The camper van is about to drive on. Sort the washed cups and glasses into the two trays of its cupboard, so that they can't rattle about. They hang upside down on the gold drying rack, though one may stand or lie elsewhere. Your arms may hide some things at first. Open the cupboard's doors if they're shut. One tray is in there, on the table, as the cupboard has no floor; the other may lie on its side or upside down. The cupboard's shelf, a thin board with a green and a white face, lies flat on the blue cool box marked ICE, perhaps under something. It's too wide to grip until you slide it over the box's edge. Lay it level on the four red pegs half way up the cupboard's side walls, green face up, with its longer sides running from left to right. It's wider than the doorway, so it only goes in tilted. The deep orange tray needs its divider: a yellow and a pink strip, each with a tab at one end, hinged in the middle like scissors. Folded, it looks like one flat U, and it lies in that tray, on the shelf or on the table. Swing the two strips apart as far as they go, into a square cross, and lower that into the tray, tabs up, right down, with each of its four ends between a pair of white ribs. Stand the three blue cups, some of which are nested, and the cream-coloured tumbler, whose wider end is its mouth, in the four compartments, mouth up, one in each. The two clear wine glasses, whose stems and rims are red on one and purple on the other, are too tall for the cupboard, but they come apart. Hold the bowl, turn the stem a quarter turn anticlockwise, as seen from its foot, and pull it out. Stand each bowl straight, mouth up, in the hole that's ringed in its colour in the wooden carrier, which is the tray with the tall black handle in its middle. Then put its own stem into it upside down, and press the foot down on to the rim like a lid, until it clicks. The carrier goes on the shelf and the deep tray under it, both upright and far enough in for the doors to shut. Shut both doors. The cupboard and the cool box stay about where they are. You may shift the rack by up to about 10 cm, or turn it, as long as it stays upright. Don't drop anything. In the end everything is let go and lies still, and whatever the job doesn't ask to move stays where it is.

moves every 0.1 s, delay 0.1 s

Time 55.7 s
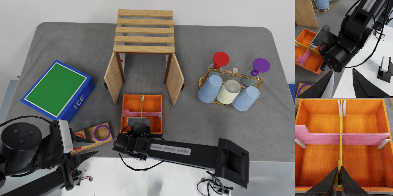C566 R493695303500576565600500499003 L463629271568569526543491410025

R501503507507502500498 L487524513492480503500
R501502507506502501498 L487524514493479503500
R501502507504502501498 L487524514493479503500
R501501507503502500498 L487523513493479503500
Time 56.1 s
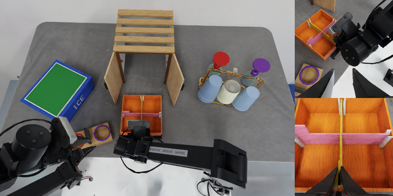C566 R492697303501574568600500499003 L458639275556575535565486425025

R501501507503502500499 L487523512493479503500
R501501507503502500499 L487524512494479503500
R501500507503502501499 L487525512494479503500
R502500507503502501521 L487525511494479503500
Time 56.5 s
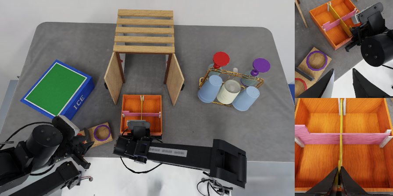C566 R492697303501573568600500499003 L454648279544581540580484443025

R501500507503502501521 L487524511494479503500
R502493503504502500513 L487524510495478503505
R502484497505502500500 L487525510495478503505
R504477487504502499500 L487526509495478504500
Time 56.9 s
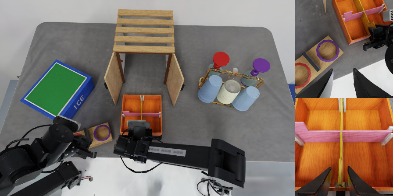C566 R492697302500574567600501499022 L448659283527587542594486470030

R506473481504502499500 L487526509495479504500
R509473477504502499500 L488523507496480503500
R512475474503502499500 L489521506497481503500
R512479480503502500500 L491516505498485503500
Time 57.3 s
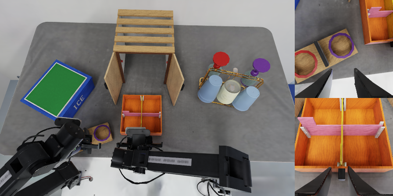C566 R492690293501574567600500499022 L445668285514590541599489491030

R513479480504502500500 L491515505498486503500
R514479477504502500500 L491516505498486503500
R514478473504502499500 L490517504498485503500
R515479476504502500500 L491516504498486503500
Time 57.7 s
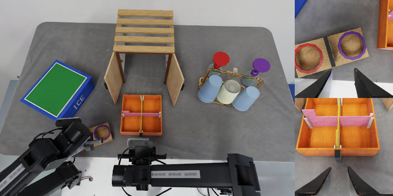C566 R495683280500574567600501499022 L441675286502593538599493511030

R514481481504502500500 L492514504498488503500
R512483486504502500500 L493511503499490502500
R510486489504501500500 L494509502500491502500
R508489494503501500500 L495506502500493502500
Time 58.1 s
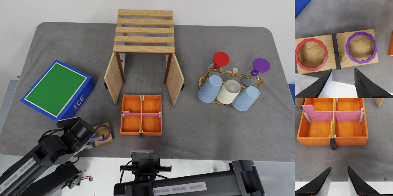C566 R499679272501574568600500498022 L439680287495594534597496523030

R507490496503501500500 L495505502500495502500
R506490496 L495504502500495502500
R506491495 L495504502500496502500
R505492497 L496504502500496502500
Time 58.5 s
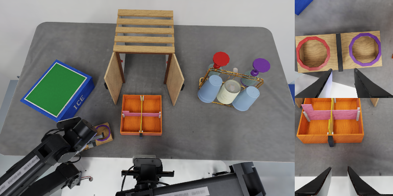C566 R500677268501573568600501497022 L439682287493594533596498528030

R505492497 L496504501500496502500
R505492497 L495504501500496502500
R505493497 L495503501500496502500
R504494500 L496502501500497502500
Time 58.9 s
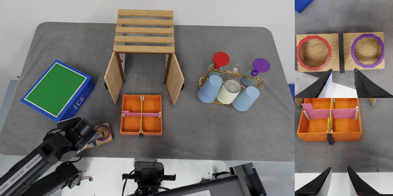C566 R501675266501573568600501497022 L438684287491594532595498531030

R503495502 L497501501
R503496503 L497500501
R502496503 L497500501
R502496504 L497500501
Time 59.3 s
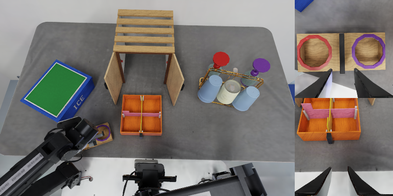C566 R501675266501573568600501497022 L438684287490594532595499532030

R502496504 L498500500
R501496503
R501496503
R500497502
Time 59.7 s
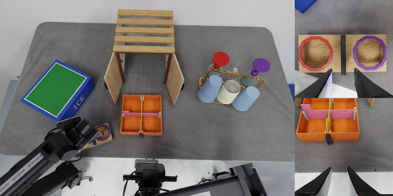C566 R502674266502572569600500497022 L438684287489594532594500533030

R500498501
hold
hold
R509494504499499502500 L499505502
R518487507498498502500 L499510505
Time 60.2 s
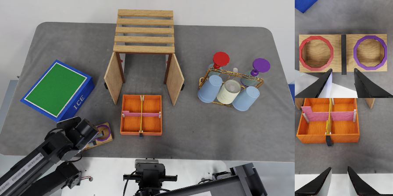C566 R503673267501572569600502497022 L437685287489594532594500534030

R525482509498498503500 L500512507
R528482510498498502500 L501513507
R526484509498498501500 L501511506
R527485510498497500505 L502510506
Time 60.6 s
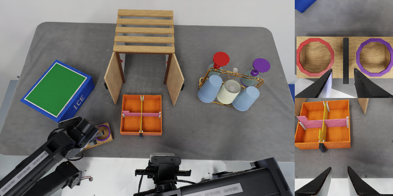C566 R513665270496573568600507498022 L436690289487594532594501534030

R529485510497497501505 L502510505
R531483511497497501500 L502511505
R519491506497498500500 L502506504
R520493506497498499508 L502504503
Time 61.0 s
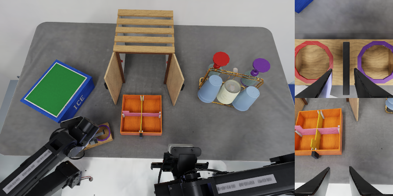C566 R523659275492574567599511500026 L436693291487594532594501534030

R525491509497498500508 L502505503
R531486512497498501505 L502506503
R519493507 L503504502
R519493506498499500510 L503501501500501499470
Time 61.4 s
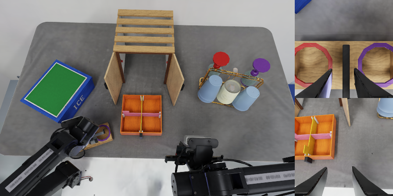C566 R532654278490575565599513500034 L436695291488594532594501534030

R524491509497499501509 L503500501500501499470
R530487513497500502505 L502500501500501499485
R518492507 L502500501500500499493
R517493506499499499510 L502500501500500499493
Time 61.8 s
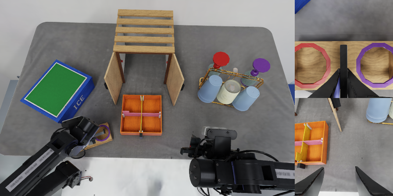C566 R543650283490576564599514498042 L436695291488594532594501534008

R523490510499501500510 L502500501500500499493
R529485513499503500505
R516491507
R513492508500502499510
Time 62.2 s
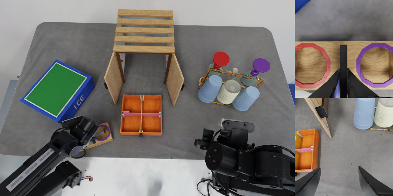C566 R554645287494576565599513493051 L436695292488594532594500534008

R519488513500506499510
R521486514501507499505
R518487518501507498510 L501492500500501500493
R517487523501510498510 L503485501500502500493
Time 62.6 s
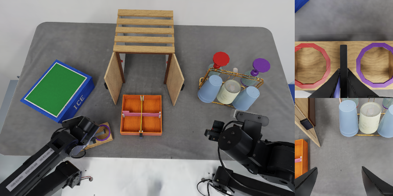C566 R563641292506576565597510480065 L437694291489594531594500534008

R511489520501507499505 L501486502
R509492524501507498509 L505483504500505501493
R511493530501509498509 L510478507500509501493
R509494530502509499505 L512478508501509501493
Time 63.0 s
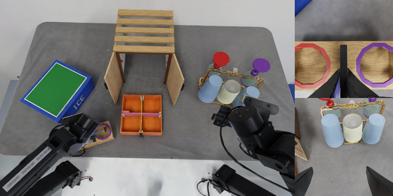C566 R571638301521575563593504464077 L440687293492594532596499528008

R509496530503507500506 L516482510500510501493
R513497533503507500506 L522483512499513501493
R513498536503507499500 L525483514500514500493
R514500536503506499500 L528486514500514500493
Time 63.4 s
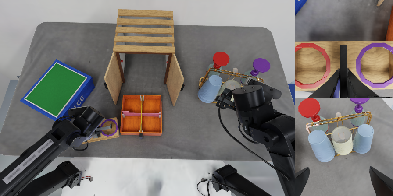C566 R578638312532574559587501451083 L448680298497595532599498513008

R516501535503506500500 L531489514500515500493
R517502536503506500500 L534490515501515500493
R508500525504502501500 L521493510501510500493
R509501524504502501500 L522494509501509500493
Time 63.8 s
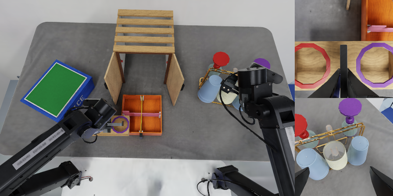C566 R585640322540573556582499443083 L459677302503595532600498497008

R515503528504503501500 L529494509500512501493
R519505534504504500500 L536493511500514500493
R510501525504501501500 L523495507501509500493
R511502524505501500500 L523496505501510500493
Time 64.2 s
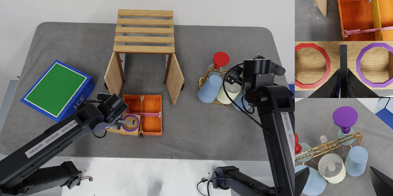C566 R592643330544572553578499438083 L470675305508595530598498483008

R517504528505502500500 L530495505500512501493
R521507534505503500500 L538495506500515500493
R511503524504501501500 L524497503501510500493
R511501522504501500500 L524498501501509500493
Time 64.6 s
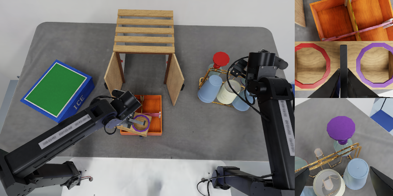C566 R600646338548571552574499433083 L481674306512595528595497468008

R516502525505501500500 L531498501501511501493
R520506529505502500500 L538499501501514501493
R511503522505500500500 L524500501501510500493
R507500518504499500500 L525500500501510500493
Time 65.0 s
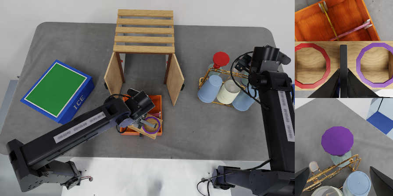C566 R606649345551569551571499430083 L492674306516595526589498455008

R508500518504500500500 L532500499501512500493
R511503520504501500500 L539502497501514500493
R507501516504499500500 L526501498501509500493
R502497511504498500500 L526501498501509500493
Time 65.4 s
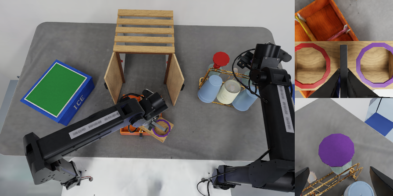C566 R610651348553568551570500428083 L503674305519595524583498444008

R498496508503498501500 L532502497501512500493
R497497507503498501500 L538504494501515500493
R497497506503498501500 L526503496501510500493
R497498506502498501500 L526504497502510500493
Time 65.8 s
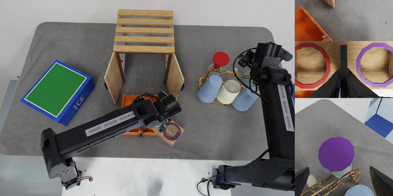C566 R611651349552568552570501428083 L515675302523595521573497432008

R498498505 L532506497502512500493
R499498503 L538508496502514499493
R500499502 L526506497501510499493
L525509499502509499493
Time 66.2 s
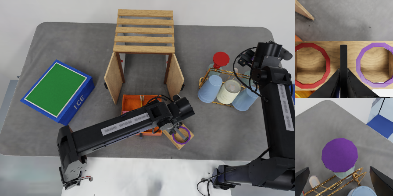C566 R610650350551567553571502429083 L526678301526595518562498422008

L530514500502511499493
L531516499502511499493
L525522500502509499493
L521528502502507499493
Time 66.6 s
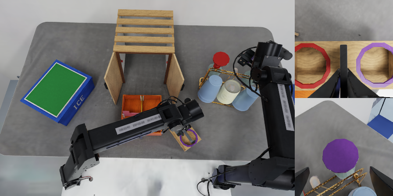C566 R610650350551567553571502429083 L535683301529594517554499416008

L514531502501505499493
L510534502500503499493
L503527501
L503514503
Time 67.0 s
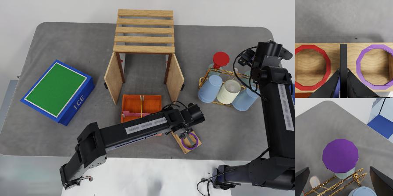C566 R610650350551567553571502429083 L538694300529594515549499413008

L504508503
L502508502
L500507501500500500521
L500507501500500500521
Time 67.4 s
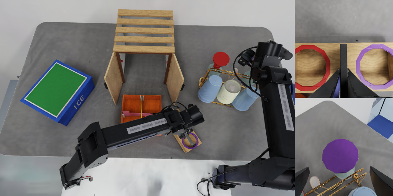C566 R610650350551567553571502429083 L539695301531594517549499413012

L500506501500500501515
L501504501
L500504501
L500504500
